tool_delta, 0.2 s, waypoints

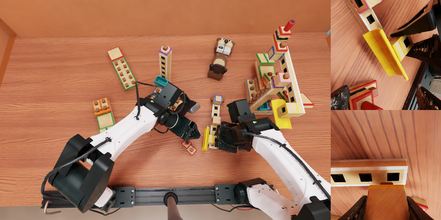R 199 737 140, -27 96 5, -19 0 -98, 30. L 96 689 164, 70 68 -21, 49 -67 -56, 69. Camera 796, 0 94 34, 100 0 0

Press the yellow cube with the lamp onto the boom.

R503506505498501501470 L500501500500500500501
